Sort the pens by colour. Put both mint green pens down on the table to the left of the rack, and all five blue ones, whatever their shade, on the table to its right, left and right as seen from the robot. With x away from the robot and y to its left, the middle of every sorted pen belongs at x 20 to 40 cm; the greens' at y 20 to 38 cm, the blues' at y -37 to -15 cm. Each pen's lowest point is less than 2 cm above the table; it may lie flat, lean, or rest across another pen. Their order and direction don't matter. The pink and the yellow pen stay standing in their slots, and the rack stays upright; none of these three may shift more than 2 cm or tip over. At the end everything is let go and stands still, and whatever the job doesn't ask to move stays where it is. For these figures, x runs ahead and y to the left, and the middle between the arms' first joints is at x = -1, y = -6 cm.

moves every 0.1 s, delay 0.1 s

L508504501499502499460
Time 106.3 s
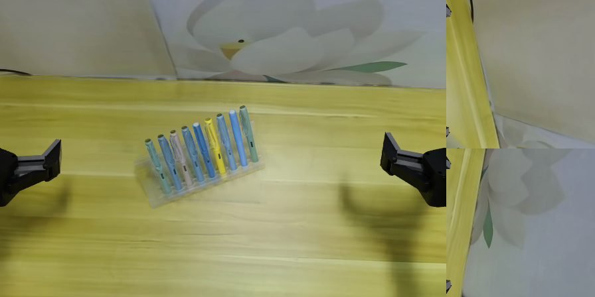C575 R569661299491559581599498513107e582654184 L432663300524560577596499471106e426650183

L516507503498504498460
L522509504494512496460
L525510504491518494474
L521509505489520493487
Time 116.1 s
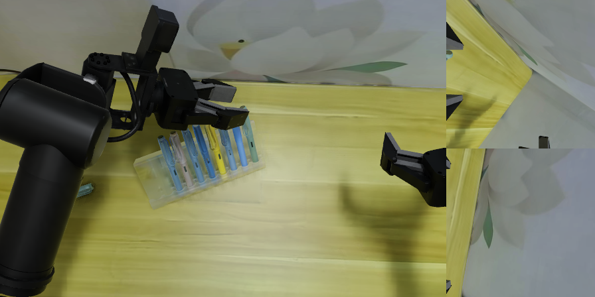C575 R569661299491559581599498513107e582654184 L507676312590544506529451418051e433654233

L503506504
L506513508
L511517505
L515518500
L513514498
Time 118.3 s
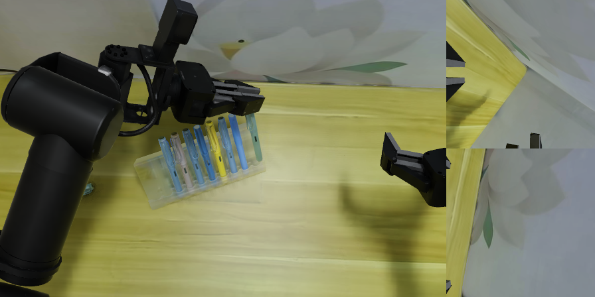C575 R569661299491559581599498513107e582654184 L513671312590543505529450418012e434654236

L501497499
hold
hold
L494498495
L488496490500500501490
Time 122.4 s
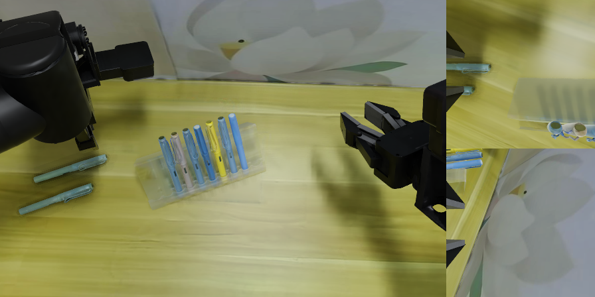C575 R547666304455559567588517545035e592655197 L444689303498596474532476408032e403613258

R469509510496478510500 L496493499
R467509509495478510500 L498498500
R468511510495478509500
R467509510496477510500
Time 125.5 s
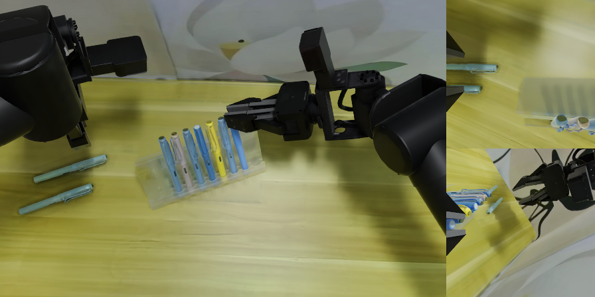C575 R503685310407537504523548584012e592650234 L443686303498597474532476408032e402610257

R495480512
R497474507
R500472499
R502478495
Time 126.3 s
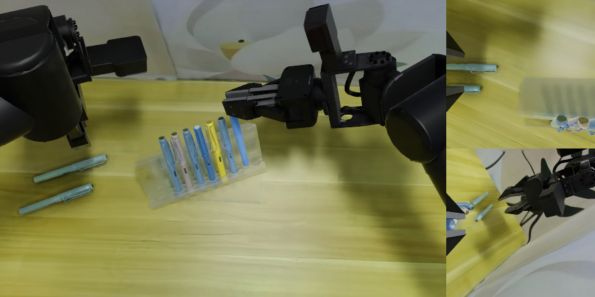C575 R503673311407537504523548585012e594649236 L443686303498597474532476408032e402610257

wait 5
R508502496500500498490
R516505493500499497490
R526513484500497488490
R532519477500495480490
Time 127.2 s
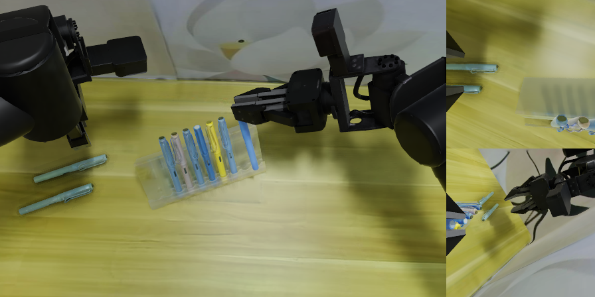C575 R508675308409542503525548584012e597648235 L443686303498597474532476408032e402610257

R531520474501493476490
R528520474501492475490
R526520473501492475490
R525521474501492475490
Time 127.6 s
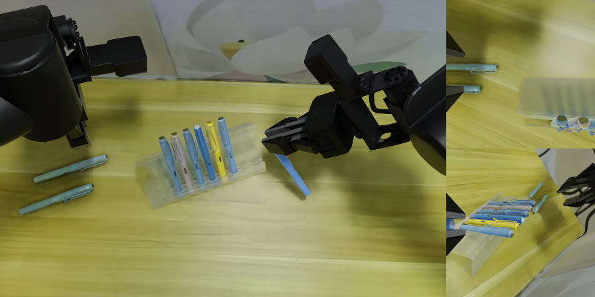C575 R520684297428570495532540586012e606642237 L443686303498597474532476408032e402610257

R524523473501492475490
R523525474501492474490
R519530474501493479490
R514534475501494484490
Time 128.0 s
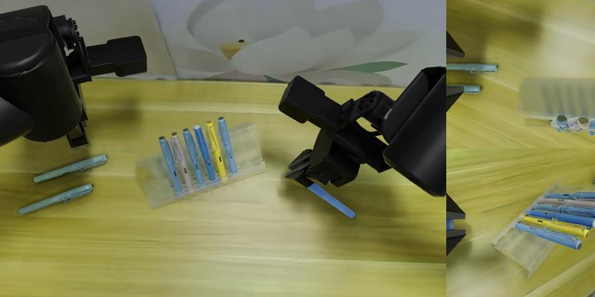C575 R530694286458590489536528589012e607638243 L443686303498597474532476408032e402610257

R504536480499496491490
R495535488499498497490
R493526494
R495520493e497502500
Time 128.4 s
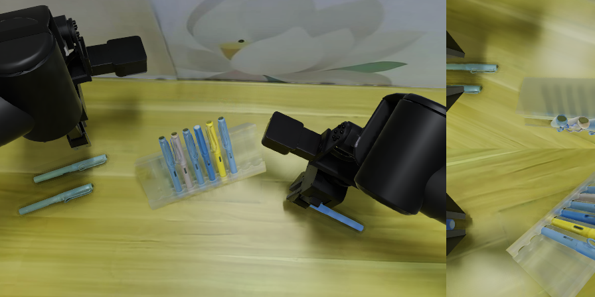C575 R531707280469594487535524591013e606639243 L443686303498597474532476408032e402610257

R497509497499500500522e500498504
R499501500499500500522
R500499502501500500518
R500500501501500500505
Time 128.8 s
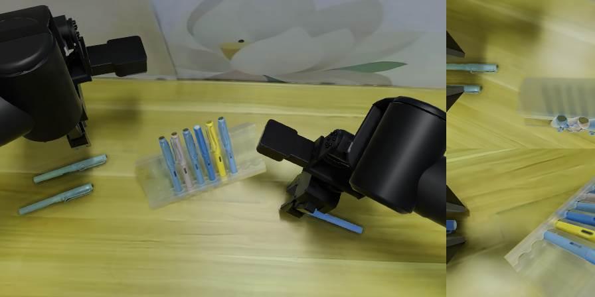C575 R530710279469594486535525590030e605639243 L443686303498597474532476408032e402610257

hold
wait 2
R501491502
R502483503
R496467511499501507500
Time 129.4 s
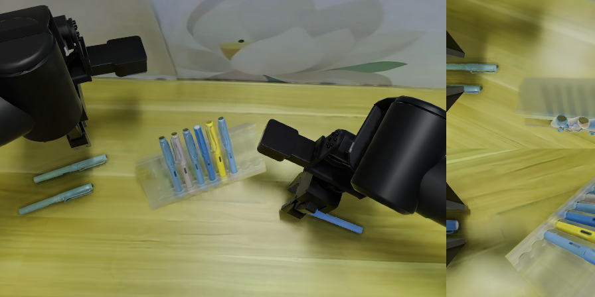C575 R531708279469594487535524590033e606639243 L443686303498597474532476408032e402610257

R490455518498502513500
R487458525499503519500
R484466524499503523500e518489495
R485475523497504524500e514494492
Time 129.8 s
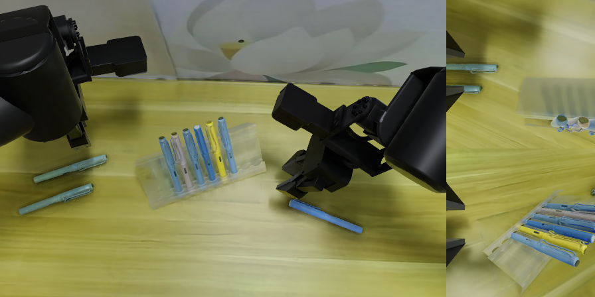C575 R525692286449585486530533589033e610635244 L443686303498597474532476408032e402610257

R484478525497504524500
R481481524497504524500
R480483524496504523500
R477485525496503524500
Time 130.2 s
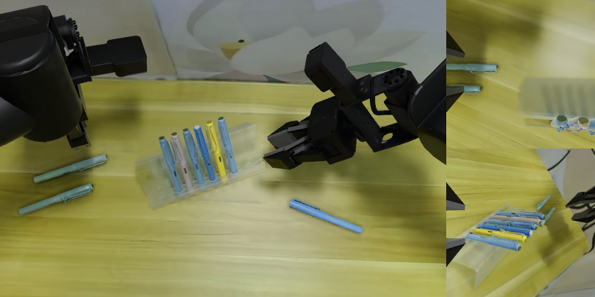C575 R518683296422561487521544587033e611636241 L443686303498597474532476408032e402610257

R476487527497503524500
R476492529497503520500
R475494530497503516500
R480495524498502509500
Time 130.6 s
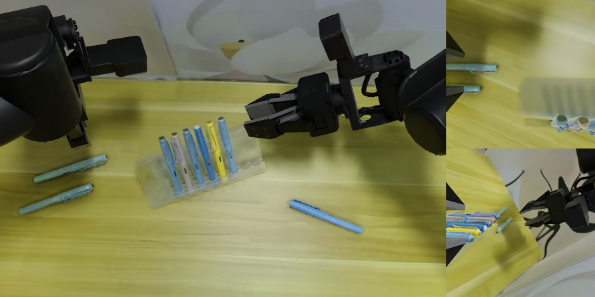C575 R509678307407534489508551585033e604641242 L443686303498597474532476408032e402610257

R486497517500501503500
R493499509
R496499502
hold
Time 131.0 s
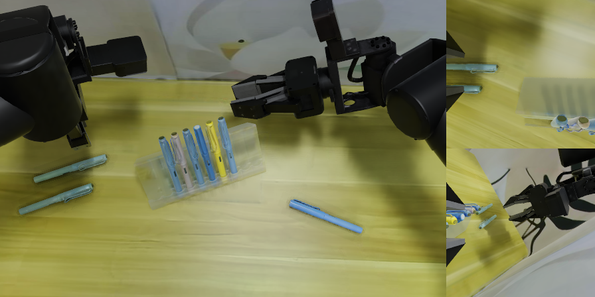C575 R505677313405529491507552585033e597642246 L443686303498597474532476408032e402610257

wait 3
R496505497
R494510494
R491516490
R490520487
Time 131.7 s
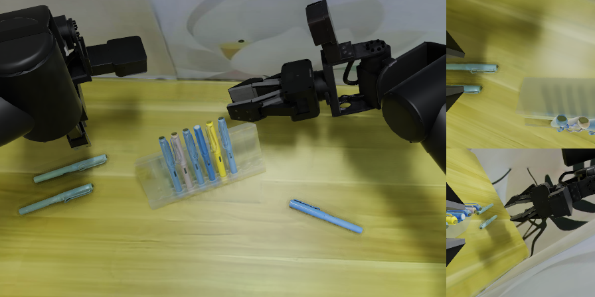C575 R503679312405529490507552585033e596643246 L443686303498597474532476408032e402610257

R491519488
R493516490
R495510494
R497507495
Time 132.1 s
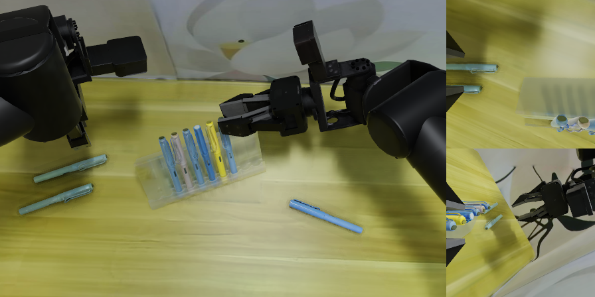C575 R500685308405529490507552585033e594645243 L443686303498597474532476408032e402610257

R498503498499500500468
R499502499499500500468
R500501500500500500479
R500501500500500500489
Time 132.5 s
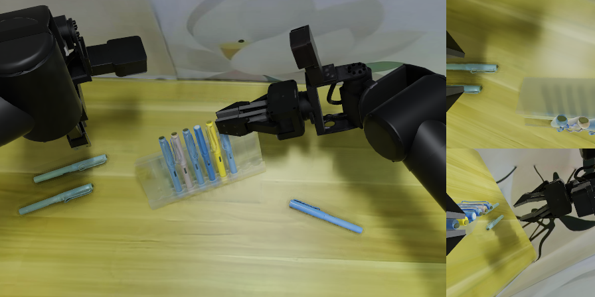C575 R499686308405529490507552585012e594645243 L443686303498597474532476408032e402610257

R500501500500500500489
R500501500500500500489
R499498501
R499495503
R497487508
R494480512
R496474507
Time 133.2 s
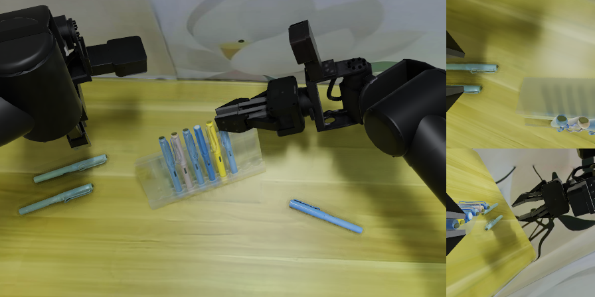C575 R499684309405529490507553585012e594645244 L443686303498597474532476408032e402610257

R500472499
R504479495
R505486494
R503495496
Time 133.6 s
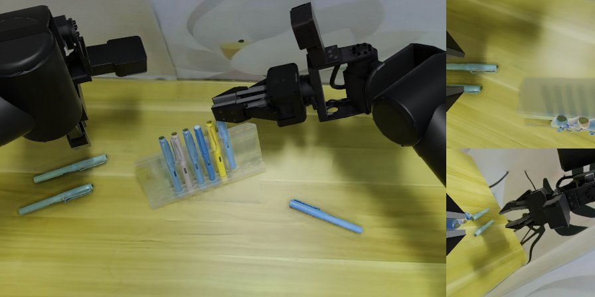C575 R498674309405529490506552585012e596643245 L443686303498597474532476408032e402610257

R502498499
hold
hold
R509501500
R516502499500500498490
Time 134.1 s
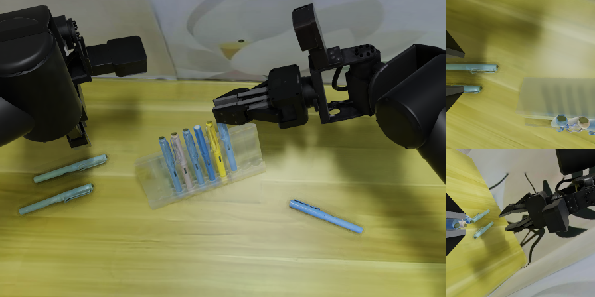C575 R499674308405529490506552585012e598643244 L443686303498597474532476408032e402610257

R528509495501499489490
R535513490502498482490
R536515488504497478490
R532516486504496477490
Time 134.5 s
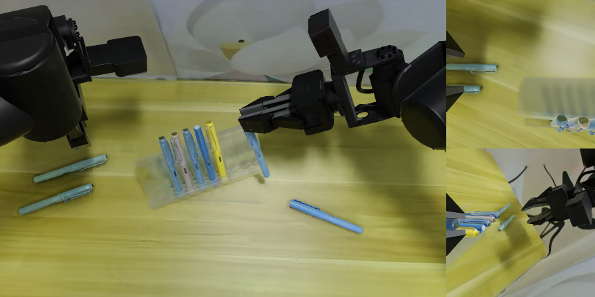C575 R511678305412545489515550585013e605639244 L443686303498597474532476408032e402610257

R530517485503496477490
R530518485503496476490
R529519485503496476490
R527519485503496477490
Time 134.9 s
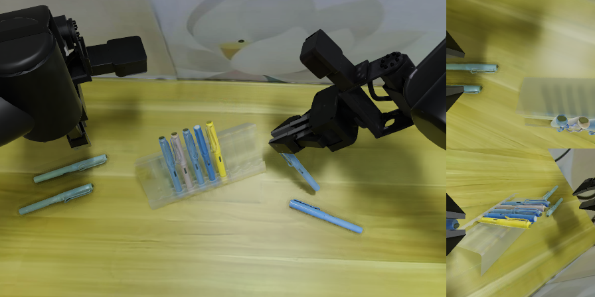C575 R523686298433573486526541588013e610633246 L443686303498597474532476408032e402610257

R526521484503497477490
R526523483503497477490
R519528482503497482490
R512533482502497487490
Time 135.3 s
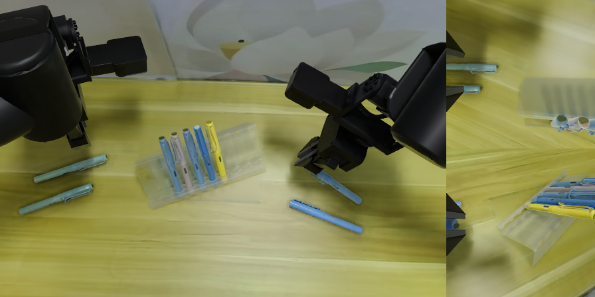C575 R535696292461591487535528590013e610631249 L443686303498597474532476408032e402610257

R503534485500498494490
R496532489
R496524494
R498518494
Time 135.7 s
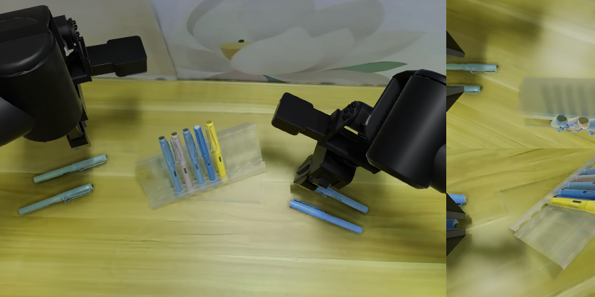C575 R535707288468594487535524591013e608633248 L443686303498597474532476408032e402610257

R499508497499500499522
R499502498499500499522e501496505
R499499499500500500517e502495505
R501499502501500500505
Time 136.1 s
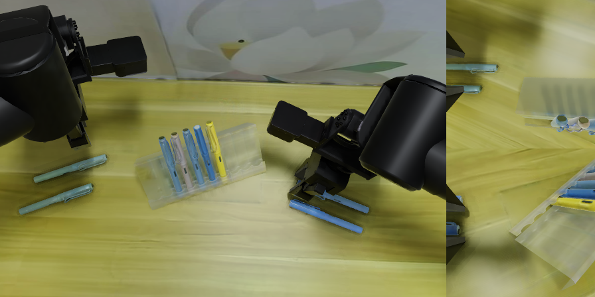C575 R534710286469594486535525590030e607634248 L443686303498597474532476408032e402610257

hold
hold
hold
hold
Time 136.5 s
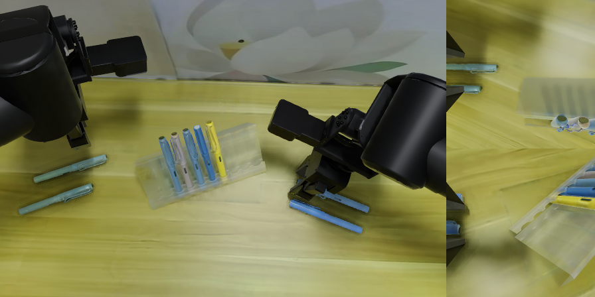C575 R535710286469594487535524590033e607634248 L443686303498597474532476408032e402610257

R500492500
R500483502
R489466505503505501500
R478454506506509502500
R464457502510514506500
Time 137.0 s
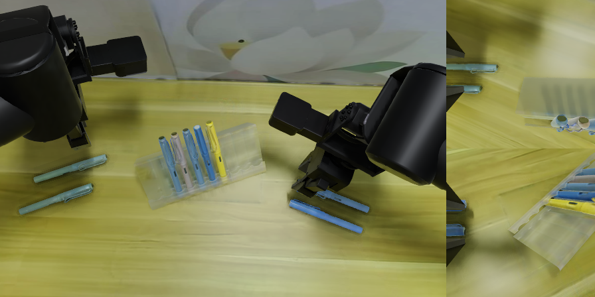C575 R533702287469595490539522589033e607634249 L443686303498597474532476408032e402610257

R465463506514519506500
R460466504515523507500
R455466501516527508500e477532476
R451467501517529508500e478530474
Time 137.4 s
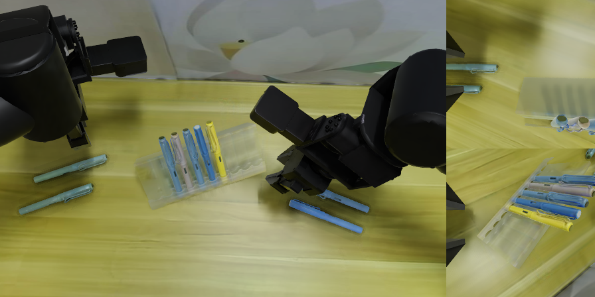C575 R521692289464593510553512584033e602638247 L443686303498597474532476408032e402610257

R450468500517531508500e475530473
R450473496516530508500e469532470
R451480491513526508500e462531468
R452488488511520508500
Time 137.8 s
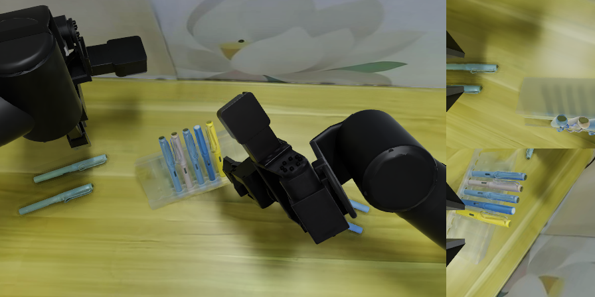C575 R504681292468583545581499559033e592648239 L443686303498597474532476408032e402610257

R454491494512519506500
R453494491508513505500
R453497492505509504500
R467499497502505502500
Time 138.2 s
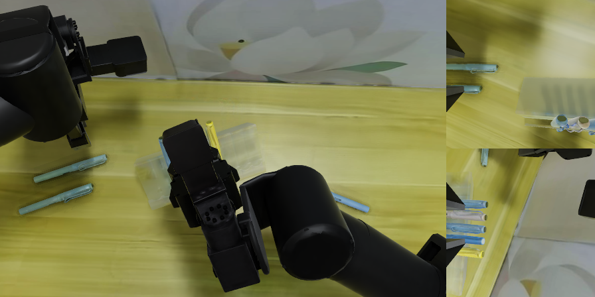C575 R487677292476572565593497537033e575656230 L443686303498597474532476408032e402610257

R477500495
R491500500
R496500500
hold
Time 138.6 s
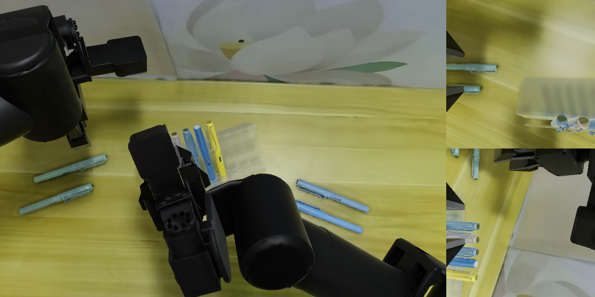C575 R479677291476571566594498535033e567657230 L443686303498597474532476408032e402610257

hold
hold
R498504506501500500485
R495507512501500499485
R494512517501501498490
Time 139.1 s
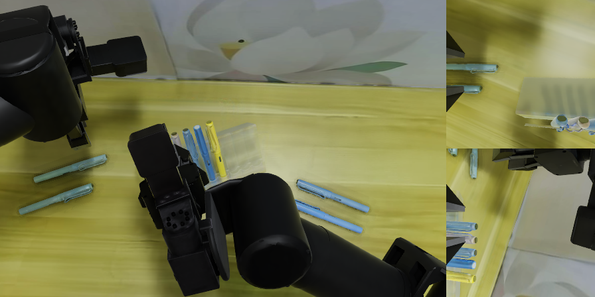C575 R478678292477571567594498535025e567656231 L443686303498597474532476408032e402610257

R492515520
R495516514
R498515508
R499512503e505497509
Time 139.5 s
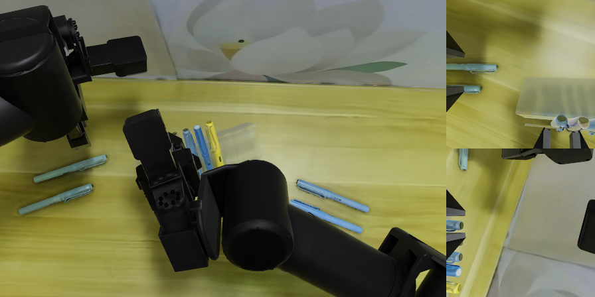C575 R476684299478571567594497534019e565655234 L443686303498597474532476408032e402610257

R500509501e506497509
R500508502
R497509502
R498506502
